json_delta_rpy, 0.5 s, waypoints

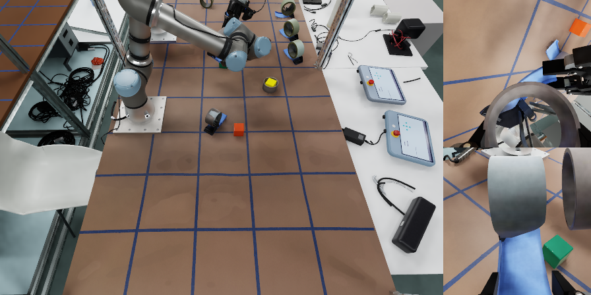R 451 -145 174, -47 58 -67, 73 68 9, 54. L 446 -45 236, -37 -69 -62, 35 -73 59, 80. Camera 430 -1154 989, -1 50 -86, 100 0 -1

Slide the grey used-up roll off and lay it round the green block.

{"right": {"position": {"x": 0.1, "y": -0.2, "z": 0.0}, "grip": 0.16}, "left": {"position": {"x": -1.7, "y": 24.7, "z": -89.4}, "rotation": {"roll": 8.8, "pitch": -36.5, "yaw": -26.4}, "grip": 0.45}}
